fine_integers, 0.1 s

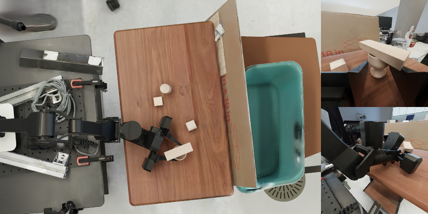R 602 -117 37, 89 -43 -18, -43 -90 1, 43. Camera 558 -137 1533, 0 11 -99, 100 -6 -1
60217,-11669,3653,21581,-4862,17973,4256

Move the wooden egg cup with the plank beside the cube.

60199,-11671,2973,21602,-4848,17983,3773
